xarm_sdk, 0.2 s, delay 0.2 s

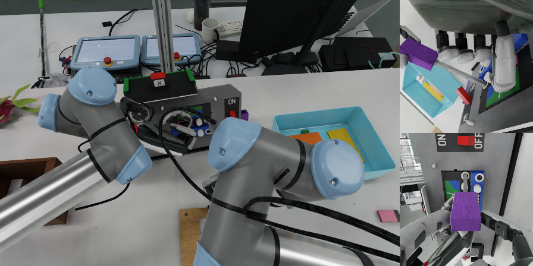R 535 -123 175, 88 31 -35, -35 -6 -93, 36, tips -6 79 237, -4 136 227, -24 81 150, -42 83 144, -64 89 139. L 684 -42 143, 74 -65 -13, -39 -27 -88, 0, tips 8 114 218, 3 129 218, 19 91 151, 38 92 152, 53 88 141. Camera 216 -44 794, 53 -4 -85, -6 -100 1
right.set_servo_cartesian([534.5, -123.4, 174.6, -110.7, 3.4, -71.6])
right.set_gripper_position(296)
right.move_thumb(-6.4, 78.6, 236.9)
right.move_index(-4.1, 136.2, 226.9)
right.move_middle(-23.6, 80.8, 149.6)
right.move_ring(-42.3, 83.3, 144.2)
right.move_little(-64.3, 88.5, 139.1)
left.set_servo_cartesian([684.3, -42.5, 143.5, -98.7, -27.3, -127.3])
left.set_gripper_position(0)
left.move_thumb(7.9, 114.1, 218.1)
left.move_index(3.5, 128.9, 218.3)
left.move_middle(18.5, 91.2, 151.4)
left.move_ring(37.6, 91.9, 151.8)
left.move_little(52.7, 88.3, 140.5)

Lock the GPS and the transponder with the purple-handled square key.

right.set_servo_cartesian([542.5, -119.9, 172.7, -110.7, 3.6, -71.5])
right.set_gripper_position(0)
right.move_thumb(-6.3, 77.9, 237.1)
left.set_servo_cartesian([684.3, -42.5, 143.5, -98.7, -27.4, -127.3])
left.move_thumb(7.9, 113.9, 218.3)
left.move_index(3.5, 128.8, 218.2)
left.move_middle(18.5, 91.2, 151.3)
